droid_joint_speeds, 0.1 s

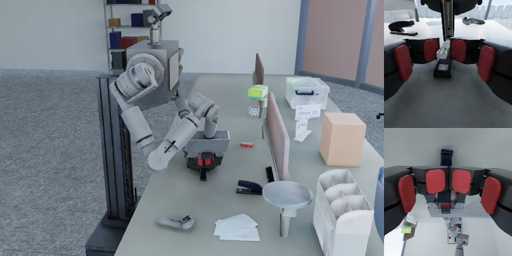R joints 124 -70 58 111 73 -100 -44, 325 -139 82, -15 60 -78, -98 -22 1, 1. L joints -70 -65 150 -92 38 -18 -27, 319 -76 32, 24 -95 -23, -97 -23 -5, 3. Torso joints 577. Base. Head -7 49. Camera 493 -1762 868, -13 93 -34, 99 13 0

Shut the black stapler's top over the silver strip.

[0.33, -0.32, -0.50, 0.23, -0.33, -0.23, 0.72, 1.00, 0.00, 0.00, 0.00, 0.00, 0.00, 0.00, 0.00, 1.00, 0.000, 0.000, 0.000, 0.00, 0.00, 0.00]
